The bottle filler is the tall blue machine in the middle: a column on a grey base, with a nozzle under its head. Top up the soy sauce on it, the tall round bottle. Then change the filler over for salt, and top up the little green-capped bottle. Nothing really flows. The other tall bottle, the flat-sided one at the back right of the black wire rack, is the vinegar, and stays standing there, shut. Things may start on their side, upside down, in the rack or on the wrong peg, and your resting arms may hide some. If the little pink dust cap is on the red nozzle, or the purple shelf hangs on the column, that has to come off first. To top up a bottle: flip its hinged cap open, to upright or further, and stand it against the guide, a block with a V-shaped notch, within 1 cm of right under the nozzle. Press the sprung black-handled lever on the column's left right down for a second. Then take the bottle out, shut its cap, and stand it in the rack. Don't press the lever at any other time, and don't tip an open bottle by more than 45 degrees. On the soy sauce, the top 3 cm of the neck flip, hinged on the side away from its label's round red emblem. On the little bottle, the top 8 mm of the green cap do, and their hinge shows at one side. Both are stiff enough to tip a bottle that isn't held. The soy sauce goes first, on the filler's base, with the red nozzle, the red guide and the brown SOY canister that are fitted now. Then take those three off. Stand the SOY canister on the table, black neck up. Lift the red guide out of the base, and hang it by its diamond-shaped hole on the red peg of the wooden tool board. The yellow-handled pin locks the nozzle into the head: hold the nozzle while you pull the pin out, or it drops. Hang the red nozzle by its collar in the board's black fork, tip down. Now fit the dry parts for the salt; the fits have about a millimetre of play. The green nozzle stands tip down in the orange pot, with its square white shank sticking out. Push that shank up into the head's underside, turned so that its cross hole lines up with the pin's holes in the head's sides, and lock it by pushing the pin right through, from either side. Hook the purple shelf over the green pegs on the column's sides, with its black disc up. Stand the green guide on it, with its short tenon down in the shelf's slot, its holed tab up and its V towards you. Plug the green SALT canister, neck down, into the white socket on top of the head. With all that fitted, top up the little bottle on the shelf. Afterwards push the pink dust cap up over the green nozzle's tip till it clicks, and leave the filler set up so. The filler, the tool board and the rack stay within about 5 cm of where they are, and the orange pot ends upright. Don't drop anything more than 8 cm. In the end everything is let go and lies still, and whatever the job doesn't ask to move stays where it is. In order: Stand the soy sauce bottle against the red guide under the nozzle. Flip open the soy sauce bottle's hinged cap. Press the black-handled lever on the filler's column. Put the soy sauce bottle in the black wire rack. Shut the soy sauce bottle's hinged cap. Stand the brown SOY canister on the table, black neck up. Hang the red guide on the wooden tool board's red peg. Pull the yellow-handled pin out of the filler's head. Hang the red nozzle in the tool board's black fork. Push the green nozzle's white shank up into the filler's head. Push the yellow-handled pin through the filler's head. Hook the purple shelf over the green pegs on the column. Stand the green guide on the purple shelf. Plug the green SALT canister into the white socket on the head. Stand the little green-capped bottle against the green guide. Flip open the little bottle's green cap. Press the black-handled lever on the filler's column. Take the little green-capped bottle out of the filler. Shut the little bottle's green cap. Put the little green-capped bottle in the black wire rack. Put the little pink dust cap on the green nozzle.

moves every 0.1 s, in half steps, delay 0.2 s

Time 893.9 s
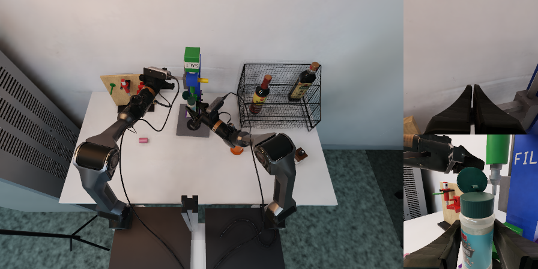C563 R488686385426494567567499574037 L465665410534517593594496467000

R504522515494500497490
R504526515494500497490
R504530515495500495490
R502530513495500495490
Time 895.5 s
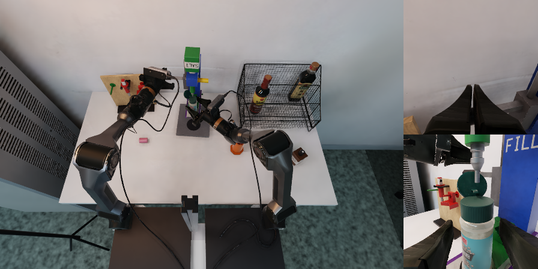C563 R489690390426495567567499574057 L465665410534517593594496467000

hold
hold
hold
hold
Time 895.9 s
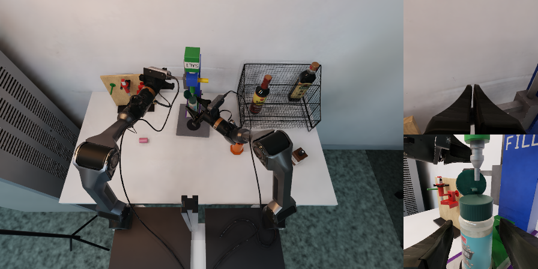C563 R489690390426496567567499574057 L465665410534517593594496467000

hold
L500520502
L499540504
L500554502
L498560502
L498548500
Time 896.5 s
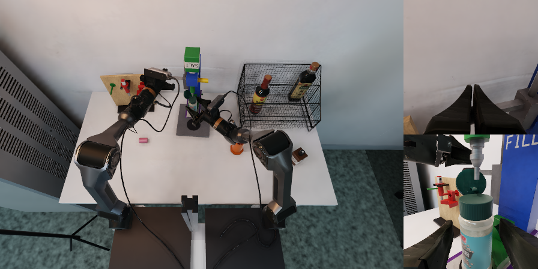C563 R489690390426496567567499574057 L465669411534516592594496466000

L500548498
L502554498494498501500
L503556496493498503500
L503558496491498503500
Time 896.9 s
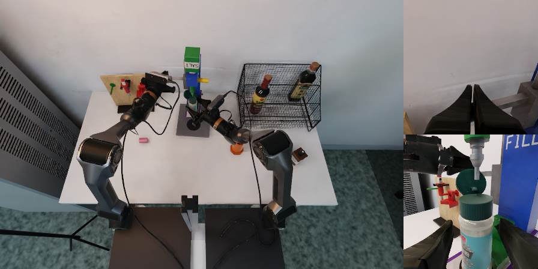C563 R489690390426496567567499574057 L465671411535512593594496466000

L503558496489498504500
L505558497489498504500
L507560495489498504500
L507560493489500504500
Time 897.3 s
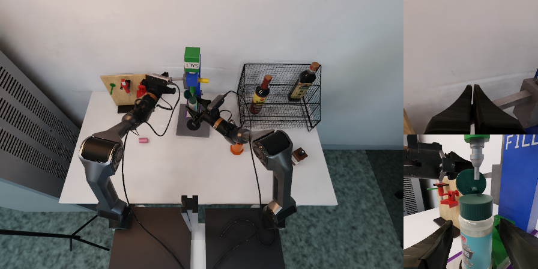C563 R489690390426496567567499574057 L465673412534511594594496466000

L507556493487500504500
L507552493487500504500
L505550493487500504500
L505548493487500504500
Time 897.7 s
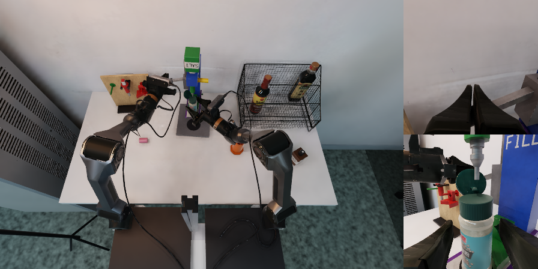C563 R489691390426496567567499574057 L465675412533510594594497467000

L505548493487500504500
L505548493487500504500
L505542493489500504500
L503534494491500503500
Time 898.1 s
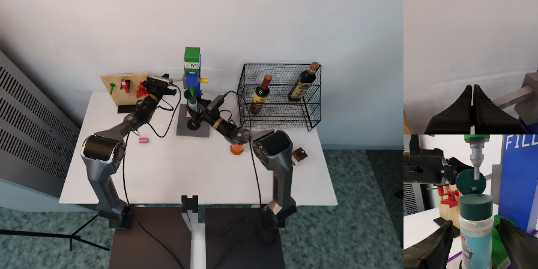C563 R489691390426496567567499574057 L466676412533512594594496467000

L503522496493500503500
L502516498
L500516498
L500516498
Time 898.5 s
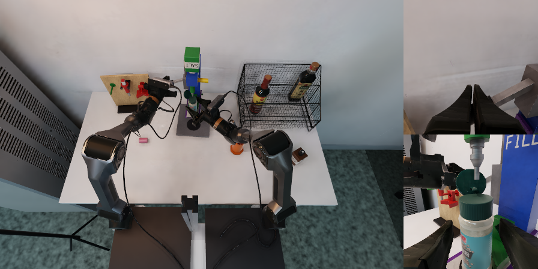C563 R489691390426496567567499574057 L466678411533514593594496467000

L502516498
L502516498
L500516498
L500516498
L500516498
L500516498
L494494497
L488474498
L488454498
L488434498
L490422500
L492416501507500497500
L496422499509500497500
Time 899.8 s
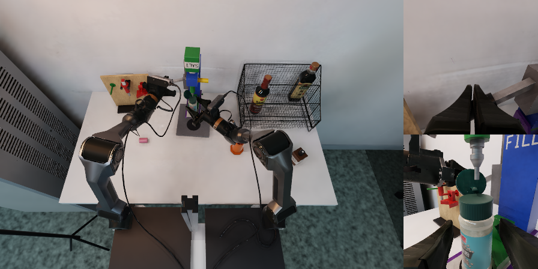C563 R489691390426496567567499574057 L465676411533520592595496468000

L498426500511500498500
L498436500511500498500
L498444500511500498500
L498450502511502496500
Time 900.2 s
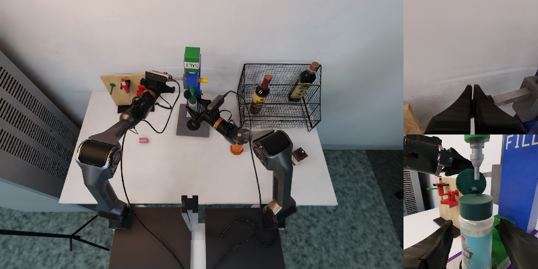C563 R489691390426496567567499574057 L464672411532521592595496468000

L498450502511502496500
L498450502511500496500
L496452501513500498500
L496458499511500498500
